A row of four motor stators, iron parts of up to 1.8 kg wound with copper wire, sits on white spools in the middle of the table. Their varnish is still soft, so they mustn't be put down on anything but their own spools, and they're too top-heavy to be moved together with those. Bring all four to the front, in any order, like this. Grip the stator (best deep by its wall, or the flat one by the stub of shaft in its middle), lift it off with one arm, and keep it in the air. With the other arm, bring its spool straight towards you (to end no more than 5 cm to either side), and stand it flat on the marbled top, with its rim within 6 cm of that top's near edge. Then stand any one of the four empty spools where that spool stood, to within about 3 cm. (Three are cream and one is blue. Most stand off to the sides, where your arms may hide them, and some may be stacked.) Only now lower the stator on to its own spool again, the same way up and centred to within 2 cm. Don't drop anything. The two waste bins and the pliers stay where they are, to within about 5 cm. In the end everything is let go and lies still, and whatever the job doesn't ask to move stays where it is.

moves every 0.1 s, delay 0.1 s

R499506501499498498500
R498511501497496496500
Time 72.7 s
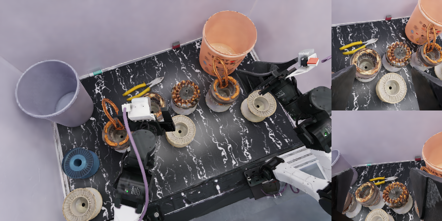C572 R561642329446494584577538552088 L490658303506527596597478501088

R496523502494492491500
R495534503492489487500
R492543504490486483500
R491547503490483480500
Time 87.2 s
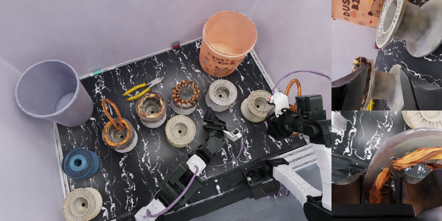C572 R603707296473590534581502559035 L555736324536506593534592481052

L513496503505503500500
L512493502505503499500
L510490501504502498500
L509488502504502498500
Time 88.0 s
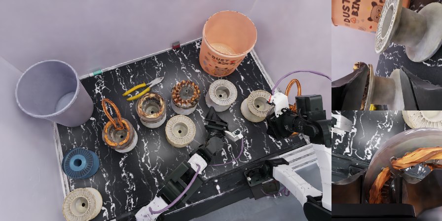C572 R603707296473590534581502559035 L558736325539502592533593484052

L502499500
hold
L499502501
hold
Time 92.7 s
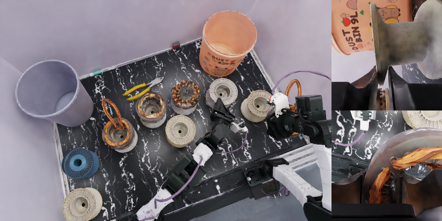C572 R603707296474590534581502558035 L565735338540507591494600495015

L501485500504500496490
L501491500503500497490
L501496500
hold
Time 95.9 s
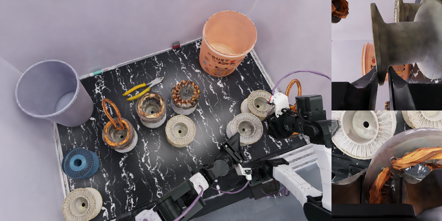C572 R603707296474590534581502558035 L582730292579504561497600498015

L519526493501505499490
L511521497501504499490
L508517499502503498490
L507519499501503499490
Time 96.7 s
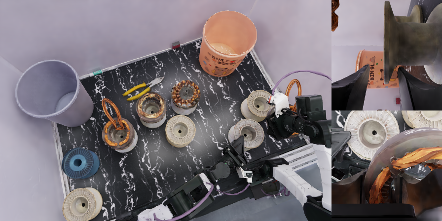C572 R603707296474590534581502558035 L585735291581498559502600501048

L505523498498502505500
L505523498498502505500
L504521498498502505500
L496518492498502505500
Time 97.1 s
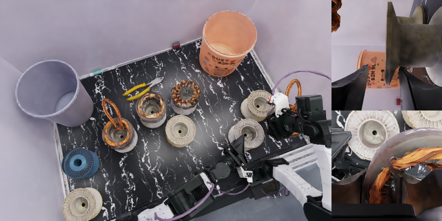C572 R603707296474590534581502558035 L586737291581499559501600500048

L487512487498502504500
L481506483495501501500
L478501482493501499500
L481488485493501495500
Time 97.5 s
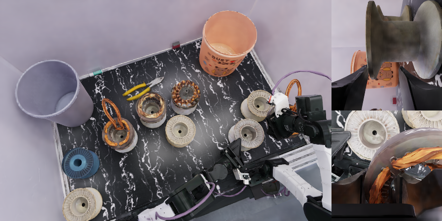C572 R603707296474590534581502558035 L582742288581504558497600497049

L485483488493500493500
L488479491490500490500
L489477492486500488500
L490478493485500488500
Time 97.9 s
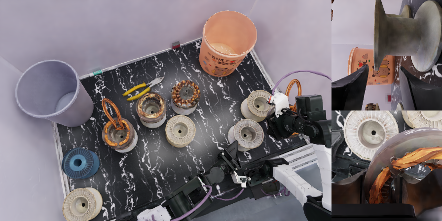C572 R603707296474590534581502558035 L579738285582502558505599490049

L491482493486500490500
L493493495489500495500
L493504495491500499500
L493509496493500502500
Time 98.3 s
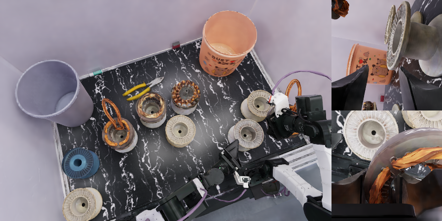C572 R603707296474590534581502558035 L579732285582497558515597483049

L493507496494500502500
L494506496495500503500
L494505496496500503500
L495502497497500502500
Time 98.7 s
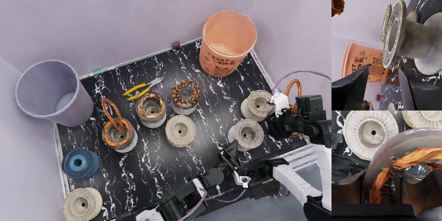C572 R603707296474590534581502558035 L578734284582501558514597479049

L497499499
hold
hold
hold
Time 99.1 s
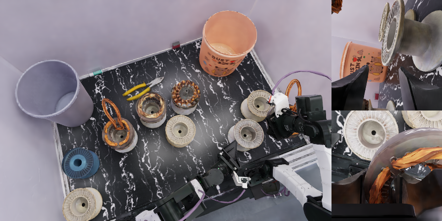C572 R603707296474590534581502558035 L577734284582502558513597478049

hold
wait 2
L492498499499497499500
L484496499497495498500
L470493498494490496500
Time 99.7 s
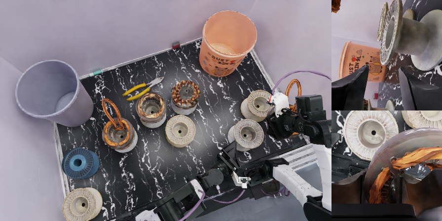C572 R603707296474590534581502558035 L575734283581504558513596476049

L460487500493485494500
L465488502493485494500
L462491503492484494500
L459495503491483494500
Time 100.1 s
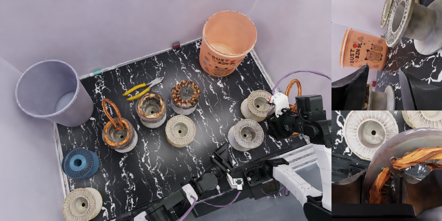C572 R603707296474590534581502558035 L566729282575502566521594473049

L457500502490483495500
L454499502490482495505
L453497502490481494505
L454501501490482495500
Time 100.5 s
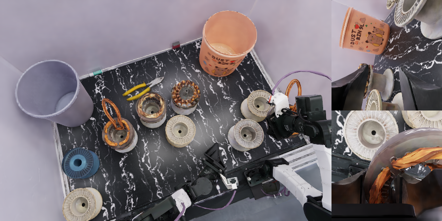C572 R603707296474590534581502558035 L554727280566504575530590468053

L452502502489481494500
L450504503489480494500
L450506503489481495500
L448507502489481496500
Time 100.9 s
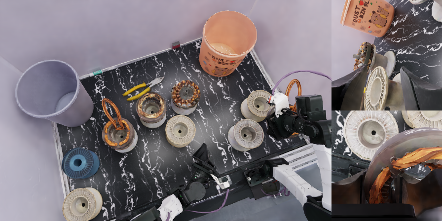C572 R603707296474590534581502558035 L539723279554506584543584466053

L448508502489481496500
L450510501489481496500
L449512501488481496506
L448514500488481496506
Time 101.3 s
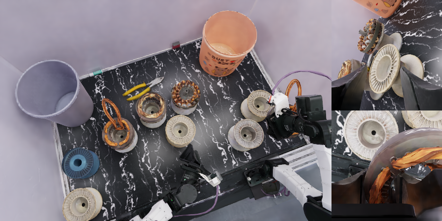C572 R603707296474590534581502558035 L526721279541509591555577468057

L448515499488482497500
L448515497488482496500
L448516496487482496500
L450517496487482497500
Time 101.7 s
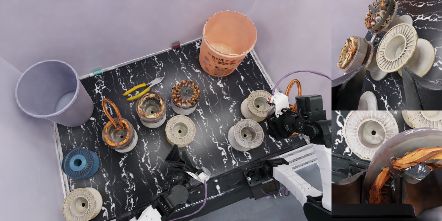C572 R603707296474590534581502558035 L511720279528512595567569472059

L449518494487482497500
L449520492487482497500
L452520492487483497500
L451520490487482497505
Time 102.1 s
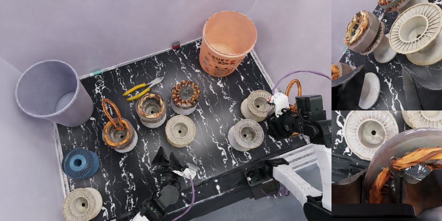C572 R603707296474590534581502558035 L499719277516516597576562477059

L451520489487482496505
L456518489488484497500
L455515487489484495500
L457513486489484494500
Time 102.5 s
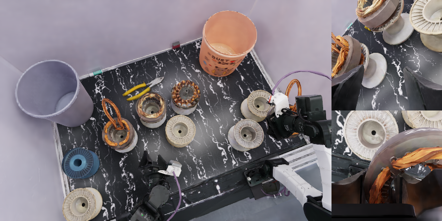C572 R603707296474590534581502558035 L484721275500522598583555487063

L461512487489485494500
L461509486490485493500
L461504485491485492500
L465502486493487492500
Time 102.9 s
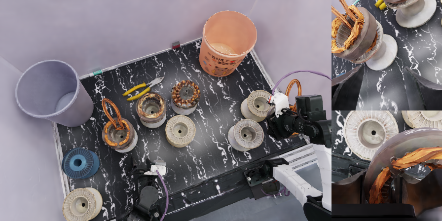C572 R603707296474590534581502558035 L469724269484529594589546501063

L465499484494487491505
L466500483494487490505
L471500485494489491500
L471499484495489490500
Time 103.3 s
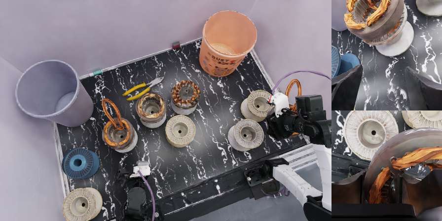C572 R603707296474590534581502558035 L457725264471534589591538515068

L471499483496489490500
L479497487497492492500
L479496486498492492500
L481496487498493491500
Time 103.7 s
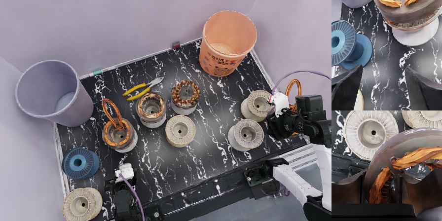C572 R603707296474590534581502558035 L449726259463539584591531526068

L473496482499490489505
L469495479500487489505
L472496480500490489505
L475497482500492489500
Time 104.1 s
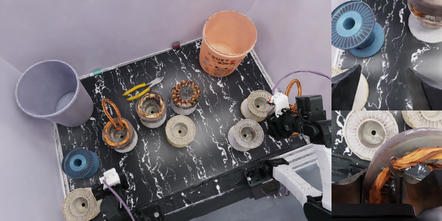C572 R603707296474590534581502558035 L437726251451542576587521545073

L473498480500492489500
L474499481501492489500
L482497488501496492500
L486495491502499494500
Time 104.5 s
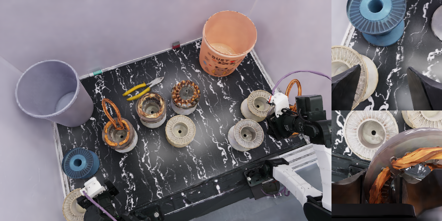C572 R603707296474590534581502558035 L427728242443548567579509560074

L487494492502499495500
L486493491501498496500
L486494491501498496500
L489494494500500497500
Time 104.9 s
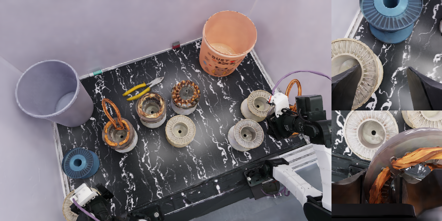C572 R603707296474590534581502558035 L424729239443550565576503565074

L492494497
L492494498500501499500
L492494498500501499500
L490494495500499499500
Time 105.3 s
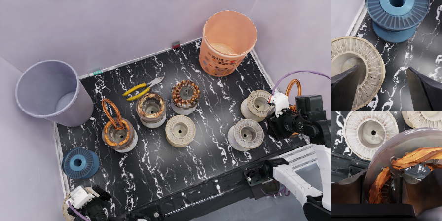C572 R603707296474590534581502558035 L423729237442551564575501566074

L489494494500499499500
L490493495500500499500
L491493497
L493492500
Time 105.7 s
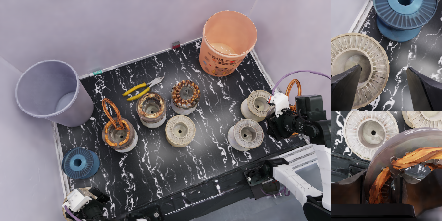C572 R603707296474590534581502558035 L421729235441552562572498569074

L495493502499503501500
L495492502499502502500
L495492501499502502500
L495492501
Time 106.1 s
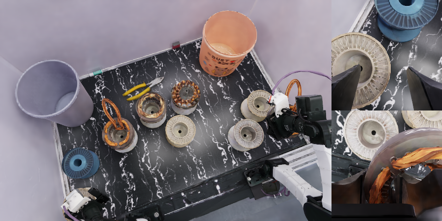C572 R603707296474590534581502558035 L420729235441552562572499569074

L495493501
L497497501
hold
hold
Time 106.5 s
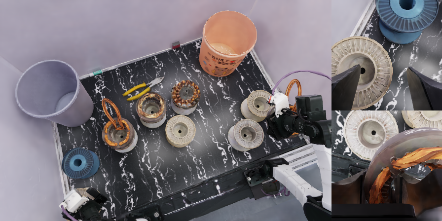C572 R603707296474590534581502558035 L419728235442552563573500568074

hold
hold
L498503501499500499500
L497506502
L494513503497500497500
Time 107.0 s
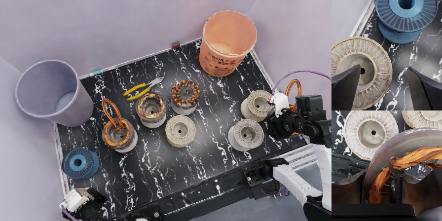C572 R603707296474590534581502558035 L419728236443552563574499568074

L491518503495499496500
L492525502493498494500
L493530499491497494500
L495528496492496495500
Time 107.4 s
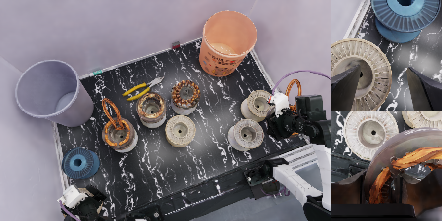C572 R603707296474590534581502558035 L418733238448558562575498566074

L497527494492496496500
L500524493494496496500
L502521494495497496500
L502518495496497497500
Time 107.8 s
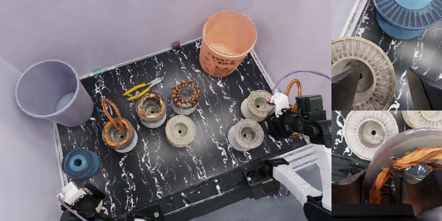C572 R603707296474590534581502558035 L417737237449563559575498567074

L502518495496498497500
L503517496496498497495
L504516495496498498495
L504515495497498498500
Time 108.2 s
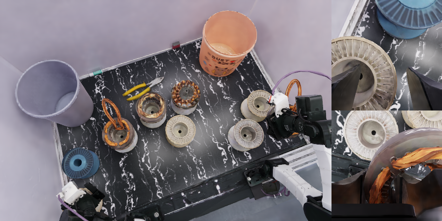C572 R603707296474590534581502558035 L416738237450564558575499567070

L504514495497498498500
L504513495497498498500
L503512495497498498500
L503511496498498498460
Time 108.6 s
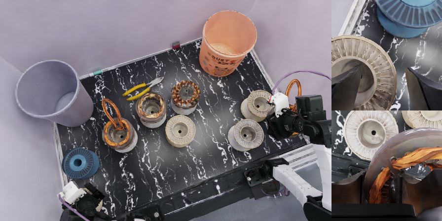C572 R603707296474590534581502558035 L417740237450565556574499567069

L502507498499499499460
L501503499499499500460
L502502500500500499461
L502502500500499499462
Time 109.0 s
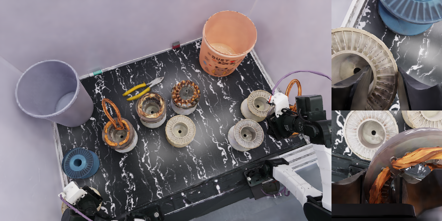C572 R603707296474590534581502558035 L417741236449566555574500568040

L502502500500499499462
L502493500
L502485499
L502476499
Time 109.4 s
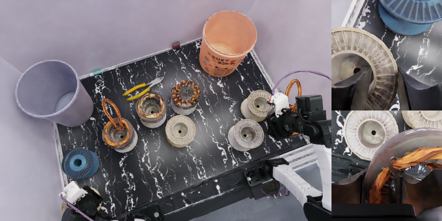C572 R603707296474590534581502558035 L417741236450567555574500568040

L501467500
L498468501
L495471502502500503490
L495479502502500503490
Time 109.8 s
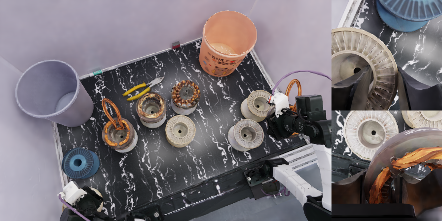C572 R603707296474590534581502558035 L419738236452569554573498568040

L495481502502500503490
L493480502502500504490
L491479503502500505490
L491480503503500505490
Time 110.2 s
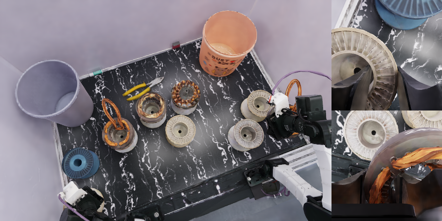C572 R603707296474590534581502558035 L419737236452569554573498568040

L494487503502500504490
L498494501
L500498502
hold
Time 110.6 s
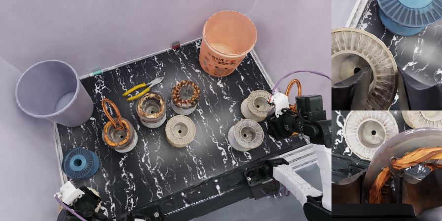C572 R603707296474590534581502558035 L417733236450567554573500568040

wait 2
L508498504500503500490
L517495507500505500490
L530493512500509500490
L540492515499511499490
L541494513498510497490
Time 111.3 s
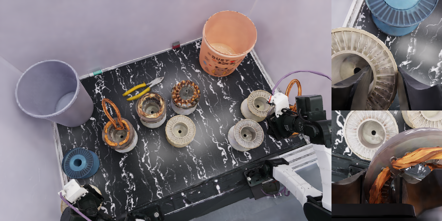C572 R603707296474590534581502558035 L426729241454564562580500559039

L542496511497509496490
L541498509496507496490
L537499507495506496490
L537498507496506497490
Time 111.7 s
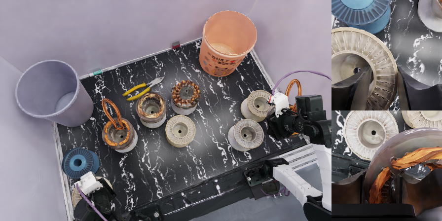C572 R603707296474590534581502558035 L438727247464564568588499547039

L535496507496504498490
L523499503496501499490
L522499503496501499490
L519497503496499500490
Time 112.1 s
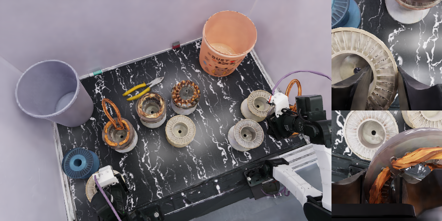C572 R603707296474590534581502558035 L450724251474564572593498536039

L525495508497502501490
L531492513498505502490
L528492514499503502490
L526493515499502503490
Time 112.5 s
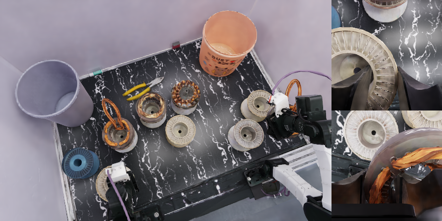C572 R603707296474590534581502558035 L465721255487565575598497520039

L516496512499498503490
L516494515501499504490
L518491518502500504490
L524487523504503504490
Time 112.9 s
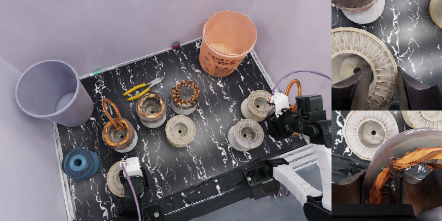C572 R603707296474590534581502558035 L473721258492566575599498512039

L517488521505501504490
L517488522506500503490
L519487522507501503490
L527485525507503504490
